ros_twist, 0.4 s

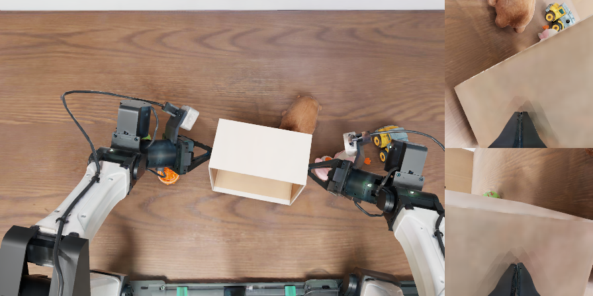R 249 -152 132, 41 79 -44, 4 -50 -86, 2. L 289 53 128, 17 -87 -46, -49 -48 73, 2. Camera 34 34 879, 33 -1 -94, -1 -100 1

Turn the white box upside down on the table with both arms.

right_twist: {linear: {x: -0.002, y: 0.001, z: 0.007}, angular: {x: -0.70, y: -1.32, z: 0.65}}
right_gripper: {position: 0.001}
left_twist: {linear: {x: -0.001, y: -0.001, z: 0.010}, angular: {x: 0.26, y: -1.50, z: -0.62}}
left_gripper: {position: 0.002}
